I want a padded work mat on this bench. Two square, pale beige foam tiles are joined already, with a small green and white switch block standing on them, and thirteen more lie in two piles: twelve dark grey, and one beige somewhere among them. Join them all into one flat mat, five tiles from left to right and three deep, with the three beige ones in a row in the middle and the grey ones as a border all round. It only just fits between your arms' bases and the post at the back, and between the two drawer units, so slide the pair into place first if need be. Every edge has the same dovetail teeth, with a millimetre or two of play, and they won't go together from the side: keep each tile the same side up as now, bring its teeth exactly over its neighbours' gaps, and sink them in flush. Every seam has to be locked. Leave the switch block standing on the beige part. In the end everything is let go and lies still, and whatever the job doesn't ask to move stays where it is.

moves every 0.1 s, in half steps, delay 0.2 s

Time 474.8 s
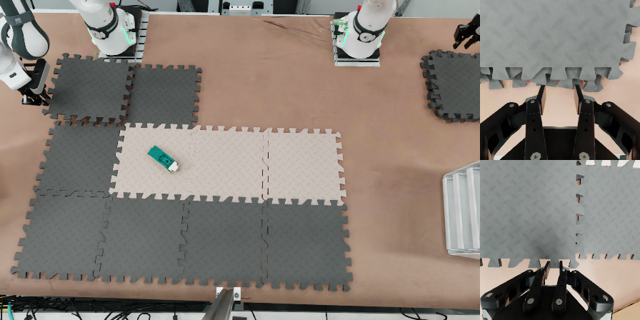C571 R313742394500600497497497400026e355588460 L723743455499600493400500505042e646589464

R505494502
R505494502
R505492502
R504492500
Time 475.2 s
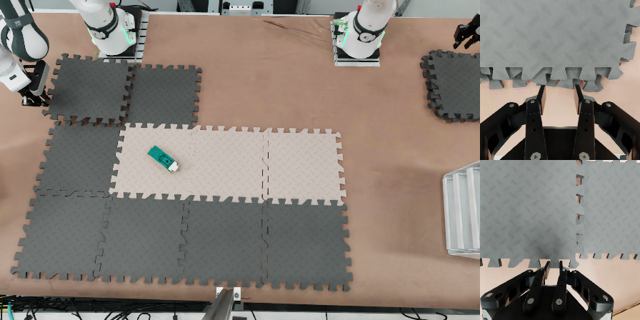C571 R312743394500600498497498400026e354588458 L723743455499600493400500505042e646589464

R504492500
R504492500
R504492500
R504494500
R503496501
R503500503
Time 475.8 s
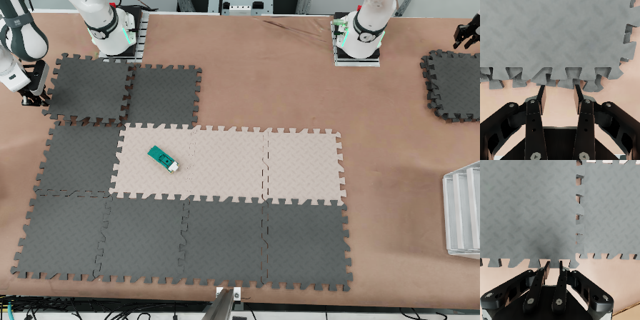C571 R312742394500600498497498400026e354588459 L723743455499600493400500505042e646589464

R503502503
R504504505
R504504505
R503502503
hold
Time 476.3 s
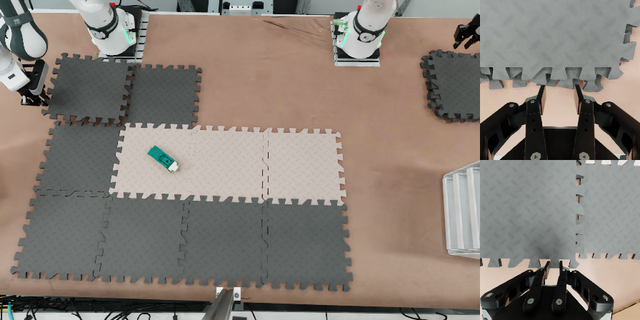C571 R312742394500600498497498400026e354588460 L723743455499600493400500505042e646589464

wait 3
R499500498
R499502498
R499506498
R500510500
R500516500
